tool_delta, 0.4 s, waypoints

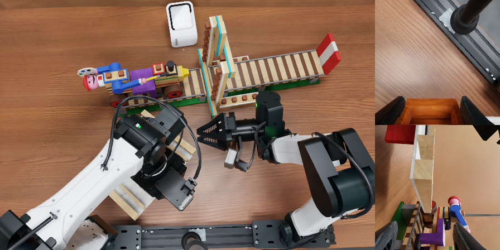R 41 775 229, -99 9 -7, -10 -99 13, 45. L -32 749 93, 29 91 -31, -66 -5 -75, 46. Camera 910, 1 95 31, 100 -1 0

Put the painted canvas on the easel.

R502495555500500502499 L500500500500500500455
